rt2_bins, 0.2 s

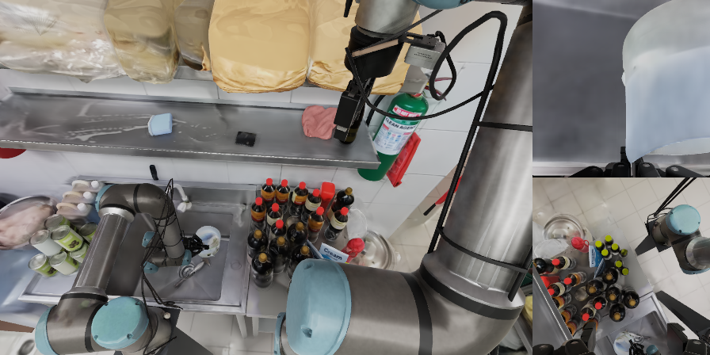R 302 -191 1380, 0 0 -100, -90 44 0, 70. L 458 280 384, 17 -85 -49, 98 20 -1, 6. Camera -95 -60 1669, 65 3 -76, 9 -100 3

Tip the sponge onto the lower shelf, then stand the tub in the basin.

0 128 128 128 128 128 128 51 144 123 88 121 126 120 255
